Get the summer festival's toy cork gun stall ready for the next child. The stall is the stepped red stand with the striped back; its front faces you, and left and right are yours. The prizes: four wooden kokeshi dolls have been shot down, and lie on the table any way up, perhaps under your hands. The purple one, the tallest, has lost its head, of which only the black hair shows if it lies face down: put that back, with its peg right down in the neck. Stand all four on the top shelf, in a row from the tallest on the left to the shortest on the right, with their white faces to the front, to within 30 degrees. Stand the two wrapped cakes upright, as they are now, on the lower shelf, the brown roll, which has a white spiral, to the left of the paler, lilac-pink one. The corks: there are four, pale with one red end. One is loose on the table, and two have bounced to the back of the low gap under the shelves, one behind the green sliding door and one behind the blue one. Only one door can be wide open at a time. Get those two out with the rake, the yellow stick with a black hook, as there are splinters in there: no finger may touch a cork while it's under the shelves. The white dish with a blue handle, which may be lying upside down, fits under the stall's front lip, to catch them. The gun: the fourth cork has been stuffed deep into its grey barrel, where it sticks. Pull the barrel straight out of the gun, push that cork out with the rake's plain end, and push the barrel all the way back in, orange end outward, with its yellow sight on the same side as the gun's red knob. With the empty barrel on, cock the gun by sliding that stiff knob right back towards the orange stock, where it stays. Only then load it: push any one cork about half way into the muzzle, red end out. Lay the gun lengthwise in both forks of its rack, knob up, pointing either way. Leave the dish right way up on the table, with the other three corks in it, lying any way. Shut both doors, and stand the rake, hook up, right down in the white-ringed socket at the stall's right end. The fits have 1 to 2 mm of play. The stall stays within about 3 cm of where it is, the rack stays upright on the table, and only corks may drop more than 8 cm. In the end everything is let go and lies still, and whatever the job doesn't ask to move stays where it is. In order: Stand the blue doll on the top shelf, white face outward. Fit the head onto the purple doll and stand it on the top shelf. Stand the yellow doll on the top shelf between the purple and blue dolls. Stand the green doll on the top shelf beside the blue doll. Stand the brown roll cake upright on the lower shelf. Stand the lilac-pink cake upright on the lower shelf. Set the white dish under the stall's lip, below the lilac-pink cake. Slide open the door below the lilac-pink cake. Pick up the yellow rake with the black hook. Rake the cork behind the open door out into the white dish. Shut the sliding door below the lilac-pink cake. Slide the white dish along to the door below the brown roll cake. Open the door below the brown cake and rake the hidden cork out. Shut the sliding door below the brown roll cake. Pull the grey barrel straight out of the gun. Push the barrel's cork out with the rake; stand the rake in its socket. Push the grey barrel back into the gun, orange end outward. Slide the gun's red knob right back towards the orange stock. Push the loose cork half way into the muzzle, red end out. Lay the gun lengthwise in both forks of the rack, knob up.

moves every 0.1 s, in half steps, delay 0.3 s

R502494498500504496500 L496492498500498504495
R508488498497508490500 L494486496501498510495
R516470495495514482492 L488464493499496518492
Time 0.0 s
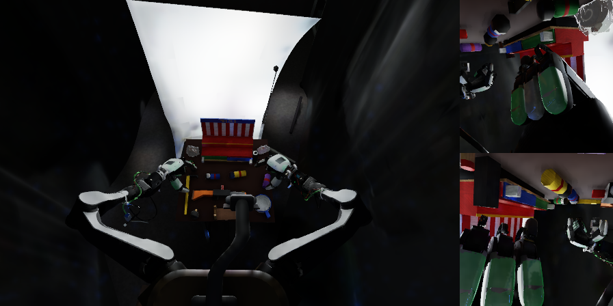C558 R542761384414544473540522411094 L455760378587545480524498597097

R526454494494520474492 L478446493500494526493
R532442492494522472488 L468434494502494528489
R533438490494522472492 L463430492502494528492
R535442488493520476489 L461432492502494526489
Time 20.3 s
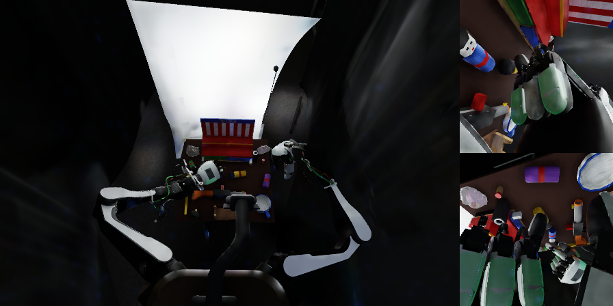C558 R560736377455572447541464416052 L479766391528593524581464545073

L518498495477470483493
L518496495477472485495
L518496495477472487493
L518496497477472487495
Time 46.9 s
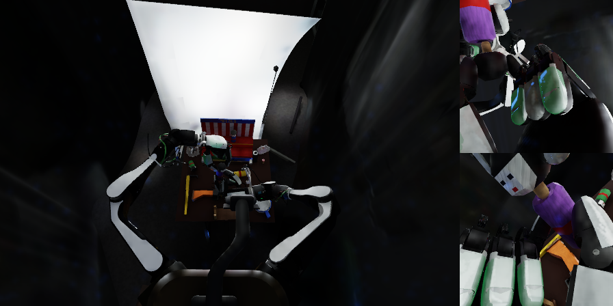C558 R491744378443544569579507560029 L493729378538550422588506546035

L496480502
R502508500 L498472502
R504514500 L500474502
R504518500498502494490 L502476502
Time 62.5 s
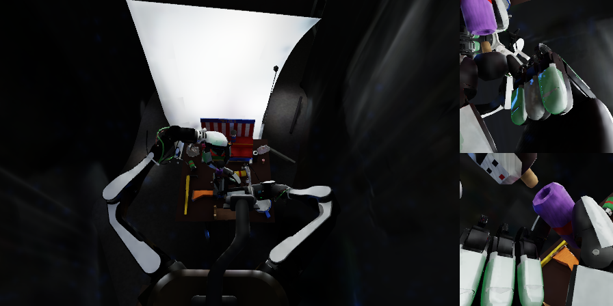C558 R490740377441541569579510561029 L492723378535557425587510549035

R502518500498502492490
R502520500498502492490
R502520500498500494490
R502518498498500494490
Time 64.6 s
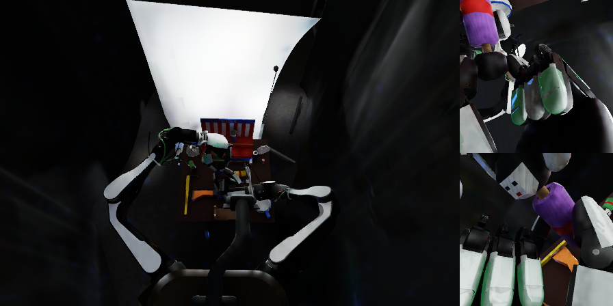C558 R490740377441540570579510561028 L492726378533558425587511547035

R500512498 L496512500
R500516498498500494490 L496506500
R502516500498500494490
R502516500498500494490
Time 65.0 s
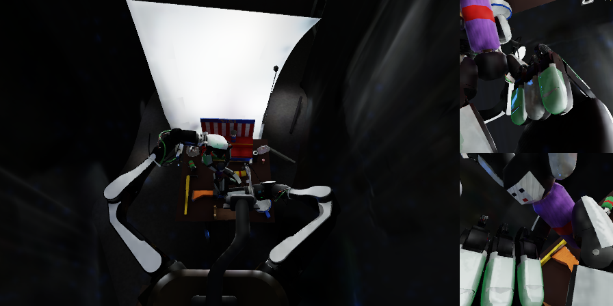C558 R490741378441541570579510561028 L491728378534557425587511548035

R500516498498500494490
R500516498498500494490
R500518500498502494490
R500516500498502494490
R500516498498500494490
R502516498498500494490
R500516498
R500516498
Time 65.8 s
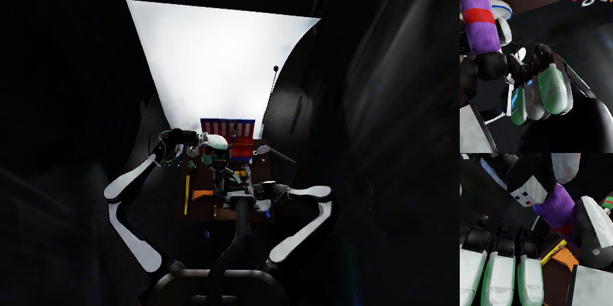C558 R490741378441541570579510561028 L491729378533558425587511548035

R500516498
R500516498
R500516498
R502514498
R502510498
R500506500
R500506500
R500506500
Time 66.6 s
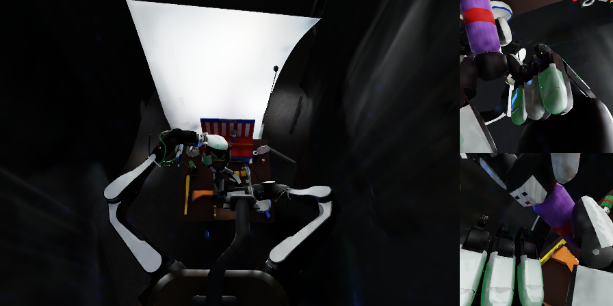C558 R490741378442542570579510561028 L491729378533558426587511547035

R502506500
R502504500
R502504500
R500506500
R500506500
R500506500
R502504500
R502504500
R502504500
hold
L500498500
L500500500500500502522
L500500500500500502522
L500500502500500500519
L500500502500500500511
L500500502502500502508
L498502502502500502506
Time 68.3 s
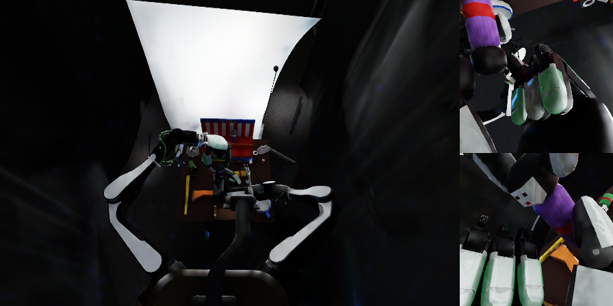C558 R490742377442543570579509560028 L491729378534557425587511548042

L500484502502500502505
L502466502
R495498514500504500490 L506454502
R492498527500508498490 L506454502
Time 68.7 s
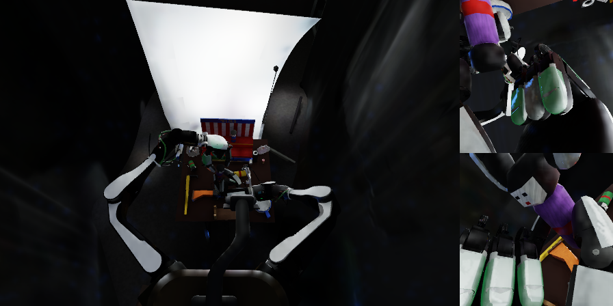C558 R490743377442543569579508561028 L491729378534557425587512548047

R485498551500516498490 L504464502
R480498567500520496490 L504472500
R480498561498518496490 L500482502
R478498561500518496490 L500468502
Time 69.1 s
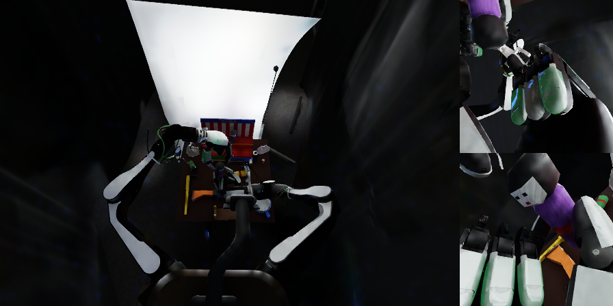C558 R490742381445544572582508557028 L492721378534557426587511549048

R476498568500520496490 L500452502
R474498572498522496490 L500442502
R472498572498522496490 L502440502
R470496570500520496490 L500442502
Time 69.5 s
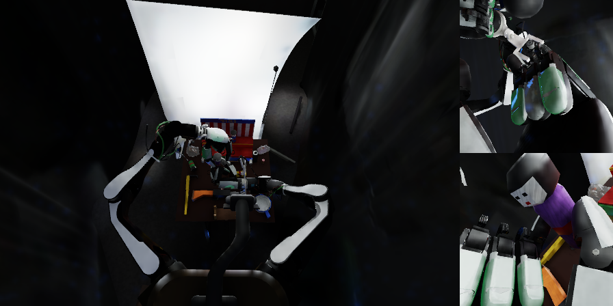C558 R487742393457545578589506546028 L492715378534557425587512549048

R472498570500520496490 L502442504
R472498570500522496490 L502456504
R470498572498522496490 L502470502
R468498568498520496490 L500480500
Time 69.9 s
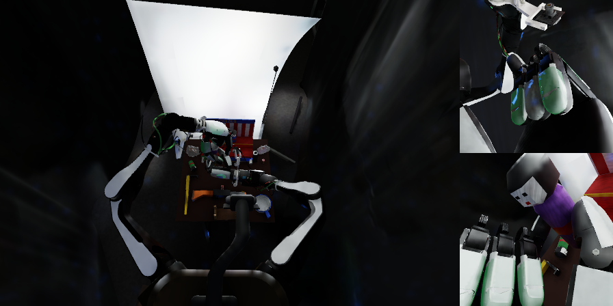C558 R483742407471547583595503532028 L492704378534557425587512549048

R476498539500512498490 L500490502
R478500533500510498490 L500496502
R480500535500510498490
R482498539500512498490
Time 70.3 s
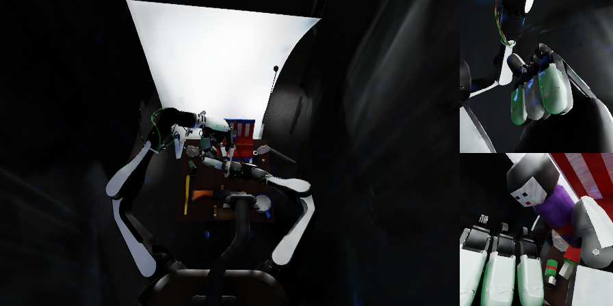C558 R479741421484549586598501517028 L492698378534558426587511548048

R484498533500510498490
R485498525500506498490
R487498519500506498490
R493498512
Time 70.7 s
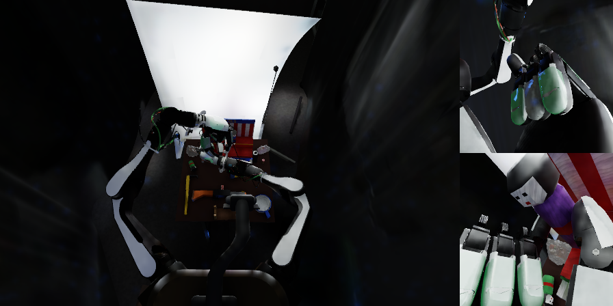C558 R477741427491549587599499511028 L492698378534558426587511548048

R493498510
R493498512500502500490
R495496516500504500490
R493498516500506500490
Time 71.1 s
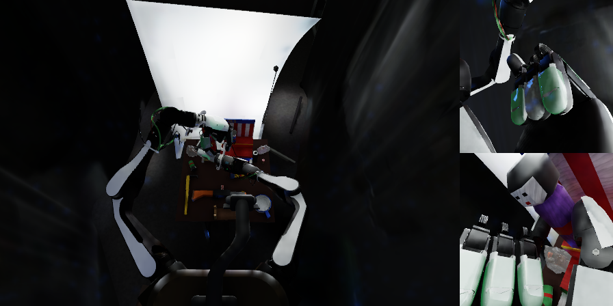C558 R476741431495549587600498507028 L492698378534558426587511548048

R493498512
R494498506
R496498502
hold
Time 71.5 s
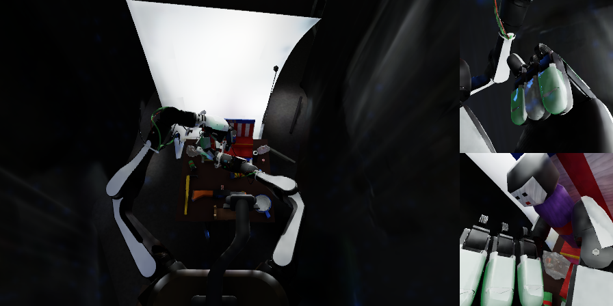C558 R475741433497550587600498504028 L492698378533558426587511548048

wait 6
R502508502
R504516502498498498490
R504518500
R502516500
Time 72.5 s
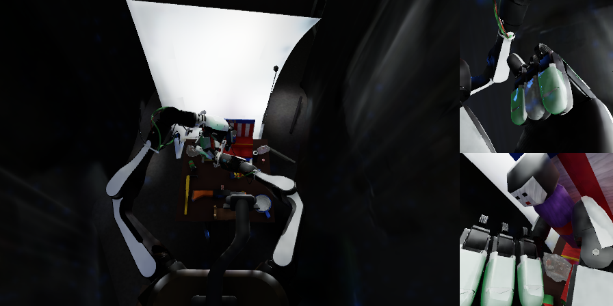C558 R474741434498550587600498504028 L492698378533558426587511548048

R500518500
R500518500
R500512498
R500510498
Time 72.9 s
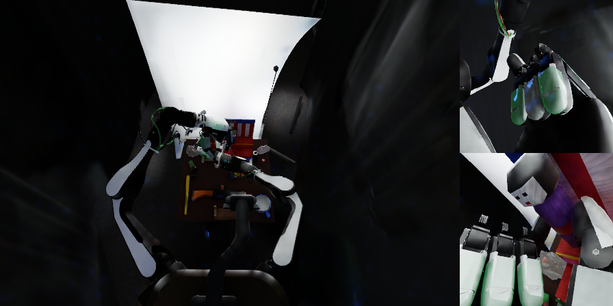C558 R475744435498551586600498504028 L492698378533558426587511548048

R498508498
R498506498500498500525
R500504500498498500525
R502500500500500502520
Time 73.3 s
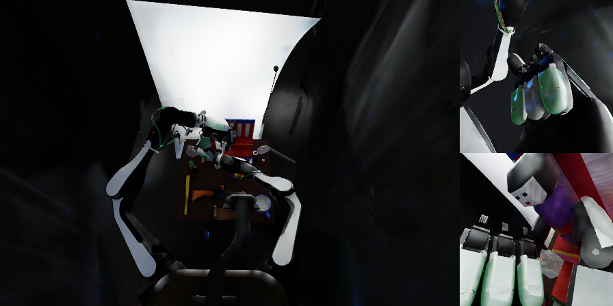C558 R475746434497550586600497505028 L492698378533558426587511548048

R502500500500502500513
R502504500498500500509
R502504500498500500507
R502504500500500500506
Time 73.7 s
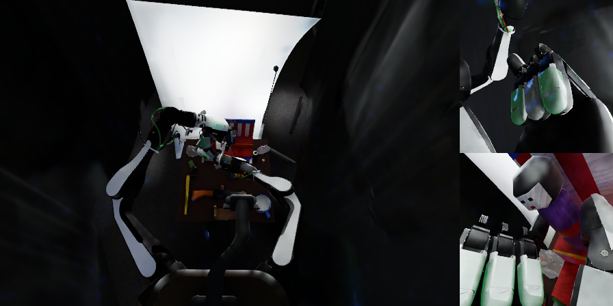C558 R475746434497550587600498505040 L492698378533558426587511548048

R500504498500500500505
R502504498498500500505
R500504498498500500505
R502504500498500500505
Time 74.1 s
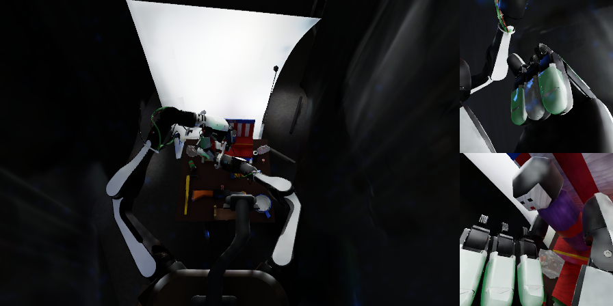C558 R475746434496550587600498505043 L492698378533558426587511548048

R502506500498500500505
R502504500500502500505
R502504500
R502506498
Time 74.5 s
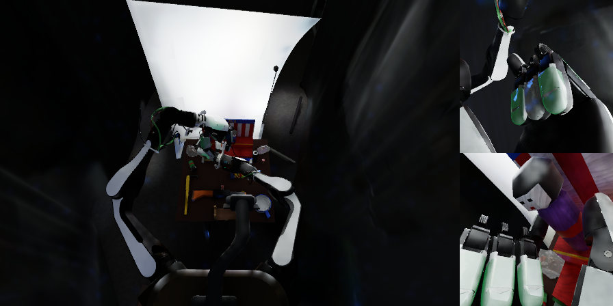C558 R475746434496550586600498505044 L492698378533558426587511548048

R500506498
R500504498
R500504500
R500504500
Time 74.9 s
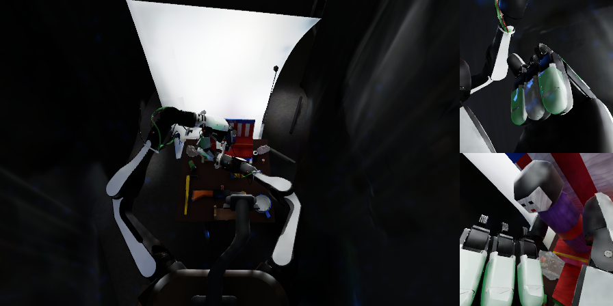C558 R475745435497549587600498505044 L492698378533558426587511548048

R500506498
R500506498
R500504498
R502506498
R502506498
R502504500
R502504500
R502504500
R502504500
R502504498
R503492482
R504476466
R501466454
R509462455
R528476470
R541486482
R561486486
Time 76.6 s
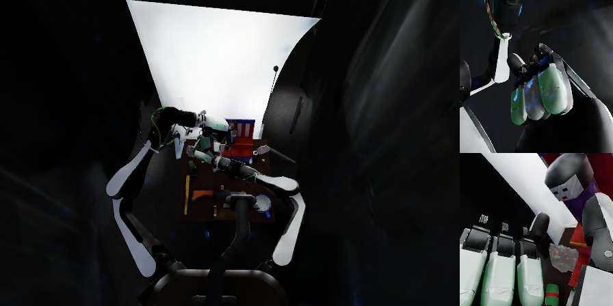C558 R473740427496549587600499506044 L492698378533558426587511548048

R577482485
R579480485
R583484487 L502506502500500496500
R585486487 L502510502502498494500
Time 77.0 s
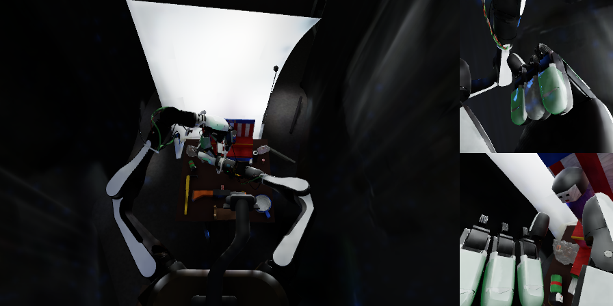C558 R477736423495549587600499506044 L492698378533558426587511548048

R591486486 L502514504504496492500
R566492494 L498512502502496496500
R566494496 L498522504502492492500
R574496496 L502534506505488486500
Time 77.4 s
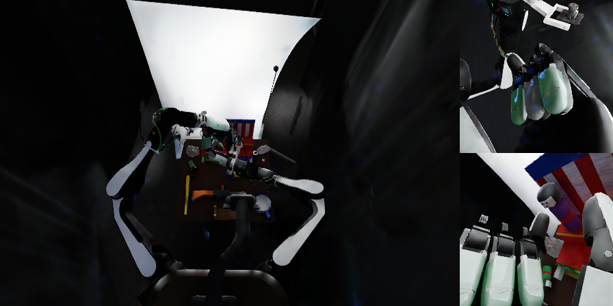C558 R492732420495550586600500506044 L494698378535558426587509548048

R582496493 L500544508507484484500
R564498498 L494532504503488490500
R568502504 L494532506501486490500
R574506506 L501540510505480488500
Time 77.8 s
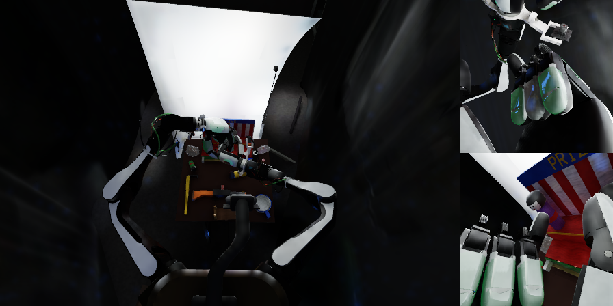C558 R503731418494550586600500507044 L495702379543558430585500553048

R583508507 L502552508505476488500
R560506506 L494538504502484492500
R565508512 L494536504500484494500
R569514512 L501542510502478494500
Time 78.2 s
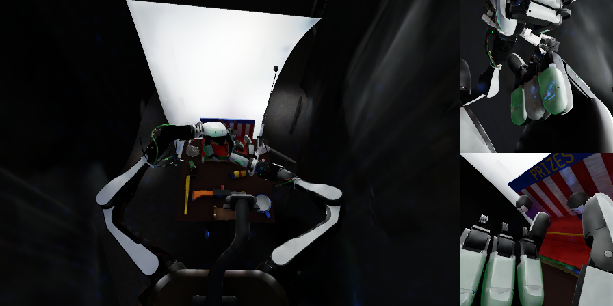C558 R514731418494550586600500507044 L496709381555556438579491561048

R579518515 L504552508502474494500
R555514511 L500536502502484496500
R557514515 L500538504500482498500
R563520518 L503546510500474498500
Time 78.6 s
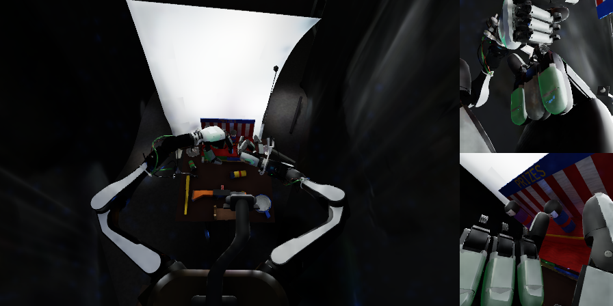C558 R526733420495550586600500506044 L497716383565554447570486570048

R567522520 L504554508500472500500
R555522519 L506562506498468502500
R539518514 L511570509500464504500
R518514507 L511576509499462510500
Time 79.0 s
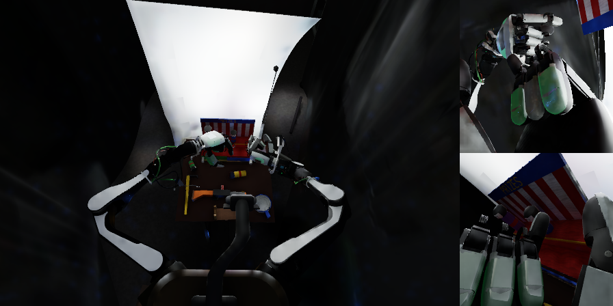C558 R538735423496550587600499505044 L498724384573553457558484580048

R506510502 L516572505489460509500
R500506500 L524570501490462509500
R498504498 L526570500493466512500
R500504498 L526568500491468517500
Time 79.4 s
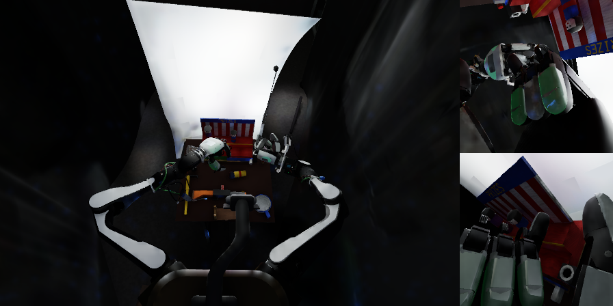C558 R545737425497549587600498504044 L498735388579557476539484591048

R502504500 L526562500491468517500
R502504500 L526538496495482510500
R502504500 L522534497495484510500
R500504498 L516536503495482514500
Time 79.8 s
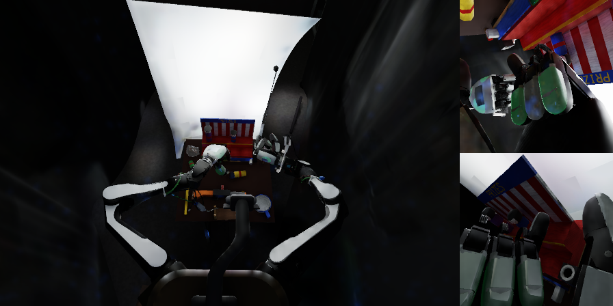C558 R545737425497549587600498505044 L500750391577564495512492599048

R500504498 L514536505495480514500
R502504500 L518532499495484510496
R502504500 L516526497495488510500
R502504500 L512522499494490508500
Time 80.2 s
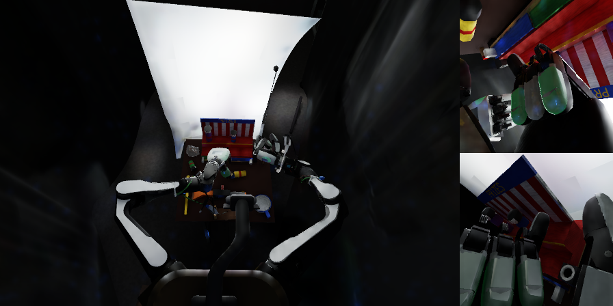C558 R545737425497549587600498505044 L502756392571570504499496600048

R500504498 L510518499496490506500
R502504498 L508516502496490508500
R502504500 L506512500498494506500
R502504500 L510512499498494504500
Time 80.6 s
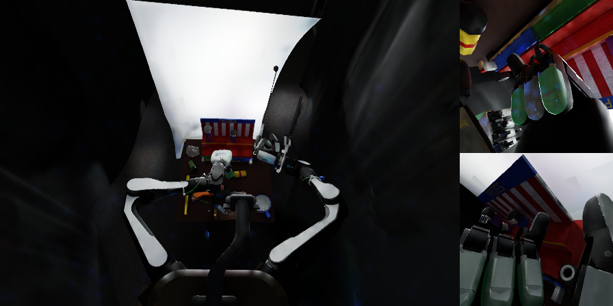C558 R545737425497549587600498505044 L504761392566574507491499600048

R502504500 L506514500496492506500
R500504498 L504512500498494504500
R500504498 L506506498
R500504498 L502502498
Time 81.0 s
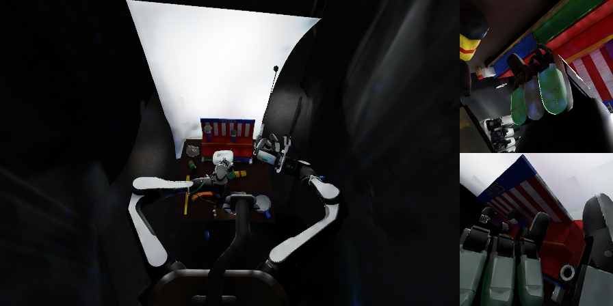C558 R545738425497549587600498505044 L504763393562578510485499599048

R502504500
R502504500
hold
L498508500
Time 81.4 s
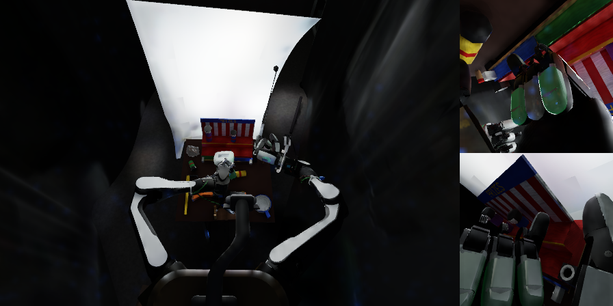C558 R545738425497549587600498505044 L505764393561578510483500599048

L498514500
L500528500
L500536500
L500534498
L500530498
L502524500
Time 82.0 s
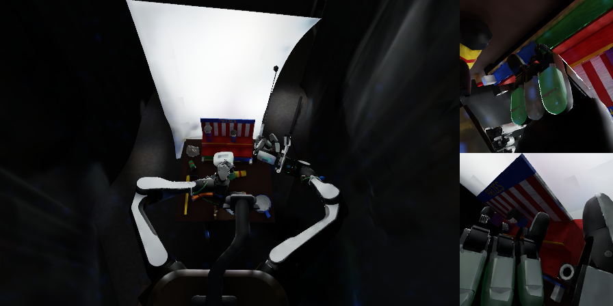C558 R545738425497550587600498505044 L504767393561578511482499598048

L502520500
L502518500
L502518500
L502518500
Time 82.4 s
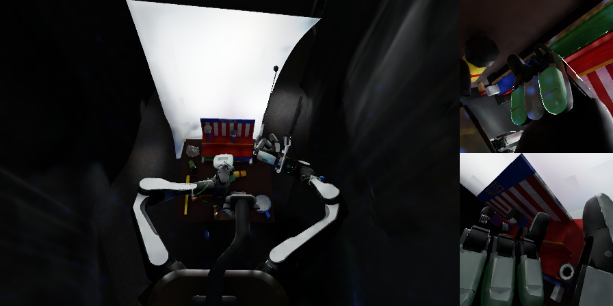C558 R545738425497550587600498505044 L504772393561579511483500598048

L500518500
L502512498498500500460
L502506498498500500460
L502500500500500500468
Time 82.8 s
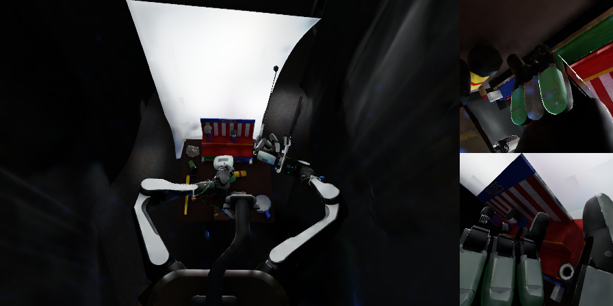C558 R545738425497550587600498505044 L504775393561579511483500598048

L502500498500500500472
L502500498500500500472
L502500498500500500472
hold
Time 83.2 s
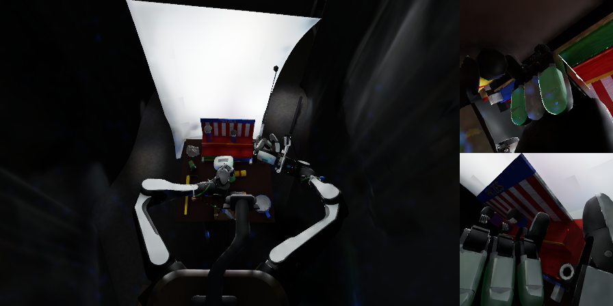C558 R545738425497550587600498505044 L504776393561579511483500598032

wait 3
R502496496498500494500 L500476500
R504492492497502490500 L500452500
R507478482499506480500 L502428500492494492490
R513466475500510472500 L498416504485488489490
R517470481503508480500 L493440510491490490490
R517470479505510478500 L493444510489488489490
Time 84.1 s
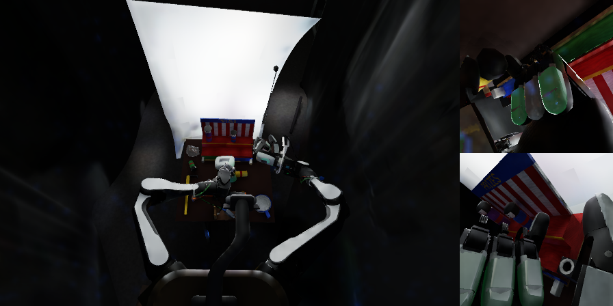C558 R544740424498552585600495505044 L506774392560579509483502599032

R513470475504514468500 L492442500479484487490
R504468466508514463500 L494426502477480483490
R502466466512512465500 L494418508477480483490
R502474466514512463500 L492420506477480483490
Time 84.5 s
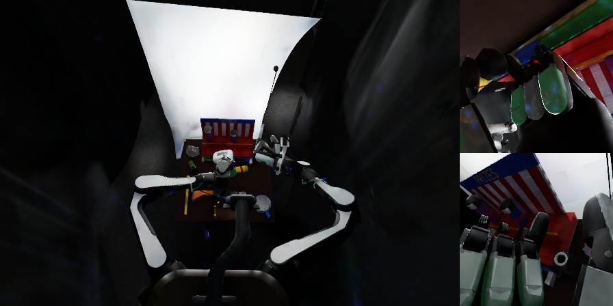C558 R545735420514551585597476499044 L506761391565576504476516596032

R498476466514514463500 L492422508477478483490
R490482467514512465500 L492424506475478483490
R482482467518510465500 L492424506475478483490
R478490467518508465500 L494428506477480483490
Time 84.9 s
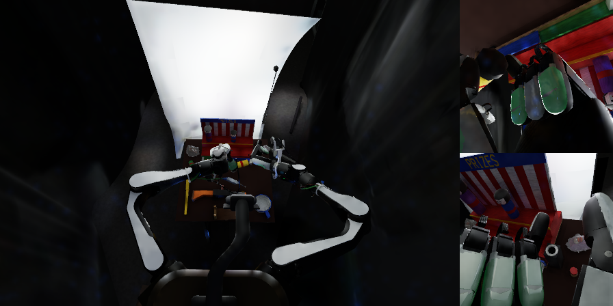C558 R544731414532539586588453489044 L506747390573569499468535588032

R474494466518508467500 L494432506479482485490
R468498466518506467496 L496450506485486489490
R464502466518506467500 L498466506492490492490
R456508463520504469500 L502482502496496496490
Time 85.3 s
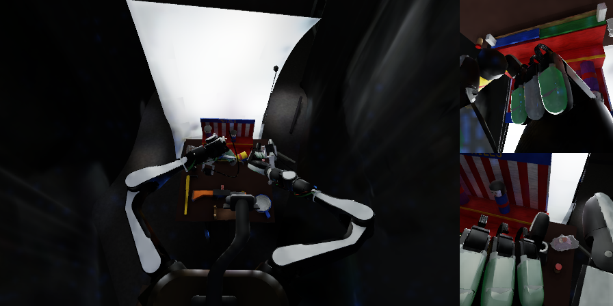C558 R541728408545519587573436476044 L504734390579561498461554574032

R446514461522500471500 L502492500
R435520460526498472500
R429524458527500474500
R423530459527500480500
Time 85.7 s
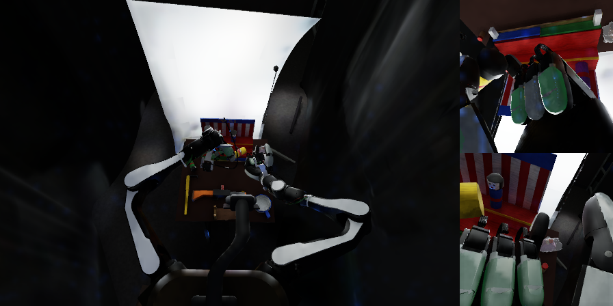C558 R536728402552495585555425462044 L503729390582557499459560569032

R423530461525498488500
R434528468522498493500
R448526475518500497500
R459522480514500501500
